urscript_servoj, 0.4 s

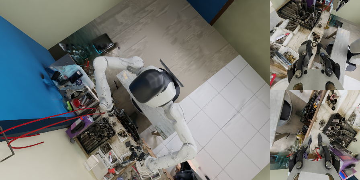R joints 34 -55 -36 -106 -33 -35 22, 415 -42 124, 14 45 -88, 83 43 35, 22. L joints -31 -17 47 -87 16 -53 6, 449 288 167, 30 -82 -49, -90 -41 13, 15. Camera 242 68 1453, -10 -13 -99, -79 61 0
servoj([0.6020, -0.9661, -0.6311, -1.8484, -0.5842, -0.6057, 0.3769]) # right
rq_move(209) # right
servoj([-0.5402, -0.2972, 0.8278, -1.5240, 0.2804, -0.9295, 0.1107]) # left
rq_move(224) # left

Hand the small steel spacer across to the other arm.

servoj([0.6628, -0.9438, -0.7064, -1.9596, -0.7677, -0.6881, 0.4492]) # right
rq_move(211) # right
servoj([-0.6465, -0.2155, 0.8772, -1.5412, 0.1370, -0.8580, -0.1459]) # left
rq_move(255) # left
